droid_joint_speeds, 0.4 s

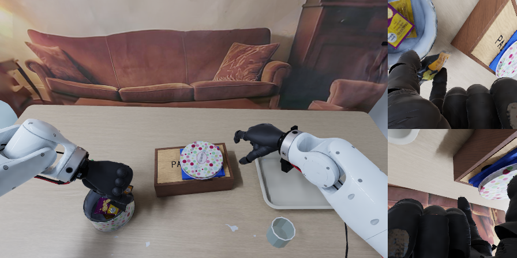R joints -76 -49 68 -95 -46 -14 22, 508 -171 138, -5 66 -75, -100 -9 -1, 61, tips -11 -112 197, -6 -187 201, -6 -136 119, 4 -134 105, 26 -135 103. L joints 41 -29 -23 -94 121 -44 52, 388 189 118, 2 13 -99, -10 -99 -14, 34, tips 12 129 194, 17 176 191, -1 143 106, 14 142 90, 39 133 86. Camera 89 -14 686, 69 0 -73, -1 -100 -1

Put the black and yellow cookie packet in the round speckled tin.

[0.23, -0.16, -0.17, 0.21, -0.06, -0.12, 0.03, 0.34, 0.000, 0.000, 0.000, 0.000, 0.000, 0.000, 0.000, 0.000, 0.000, 0.000, 0.000, 0.000, 0.000, 0.000, 0.000, -0.02, -0.11, 0.17, 0.49, 0.27, 0.33, 0.31, 1.00, 0.000, 0.000, 0.000, 0.000, 0.000, 0.000, 0.000, 0.000, 0.000, 0.000, 0.000, 0.000, 0.000, 0.000, 0.000]
